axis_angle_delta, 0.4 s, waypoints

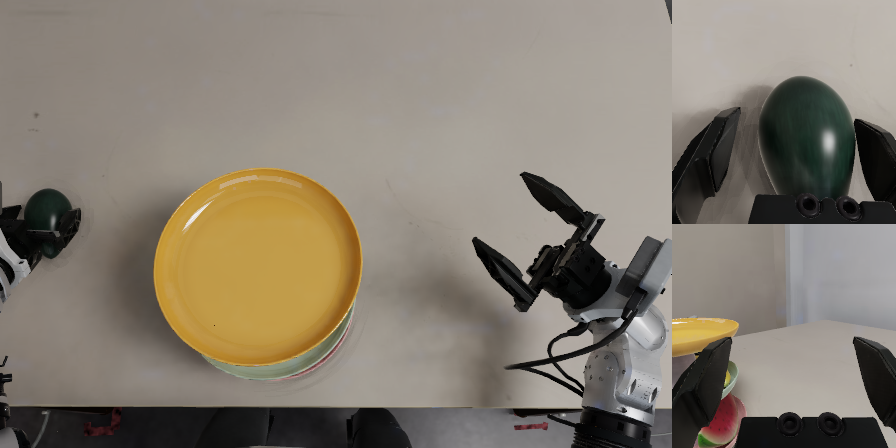R 294 -192 218, 54 77 35, 82 -57 -2, 81. L 342 358 29, 82 0 -57, 0 -100 1, 76. Camera 89 -42 685, 37 2 -93, 6 -100 0

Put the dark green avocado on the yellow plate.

right position: 0.0 0.0 0.0; rotation: -0.99 0.06 -0.08 0.1; gripper: 8.2
left position: 0.1 -0.4 -0.2; rotation: 0.00 0.58 -0.81 0.9; gripper: 4.5
